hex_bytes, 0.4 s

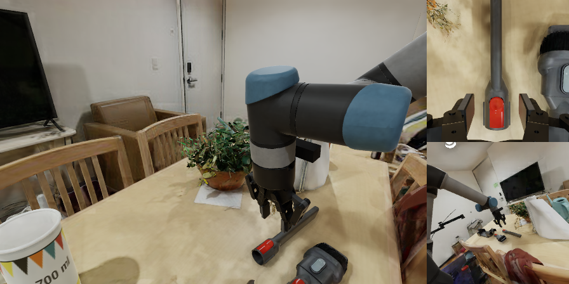R 132 309 350, 17 98 12, 61 -1 -79, 42. Camera 411, 0 37 93, 100 0 0

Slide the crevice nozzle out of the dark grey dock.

7EC7FD7EE800800800807
